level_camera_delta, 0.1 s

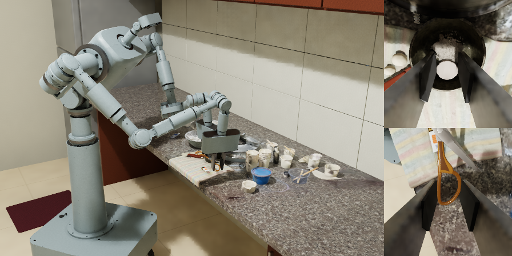R 109 777 1648, -7 97 24, 96 0 26, 31. L 94 821 1836, 11 99 8, 58 0 -81, 29. Camera 845, 0 34 94, 100 0 0

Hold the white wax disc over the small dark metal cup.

R500500500500500500490 L500500500500500500493
